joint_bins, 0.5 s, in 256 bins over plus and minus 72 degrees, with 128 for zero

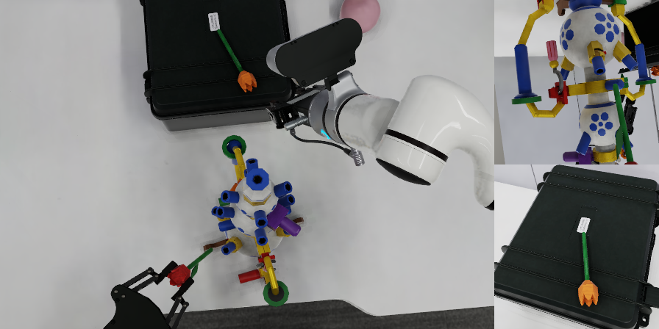R joints 54 99 -129 -79 43 62 40, 462 -46 195, 45 25 -86, 41 -91 -6, 36. L joints 30 -112 109 67 -139 -71 -29, 228 109 234, 71 -71 -1, 71 70 10, 23. Camera 160 27 977, 27 -1 -96, -5 -100 0

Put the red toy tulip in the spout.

138 131 127 143 133 125 116 151 123 121 127 112 126 122 134 0
